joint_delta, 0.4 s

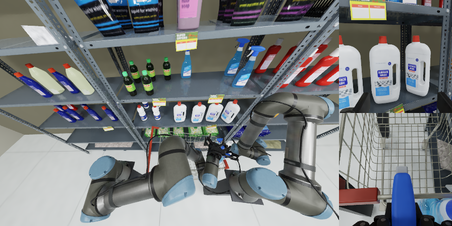R joints -105 -151 -141 5 121 -118, 251 -465 -523, -9 58 -81, 99 14 -1, 29. L joints -165 -154 -87 57 144 -4, 276 -287 -190, 93 -36 -3, -36 -93 0, 87. Camera -81 -12 479, 65 11 -75, 9 -99 -7

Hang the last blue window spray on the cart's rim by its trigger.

R500502501496500500476 L500500500500500500501
